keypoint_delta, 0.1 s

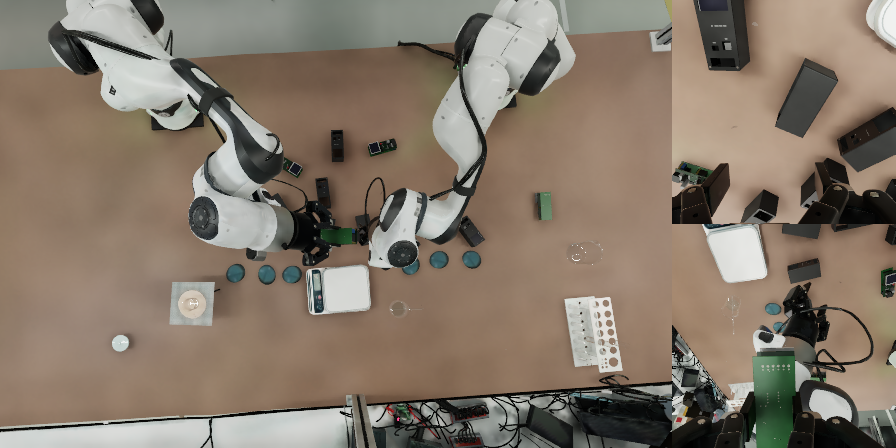R 1 1029 85, 60 80 -2, 3 0 100, 35. L 112 1378 166, -13 93 35, -80 11 -58, 74. Camera 1525, 0 99 11, 100 0 0

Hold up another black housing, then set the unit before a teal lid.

R500500500501500535499500465 L482506520505505474531519450
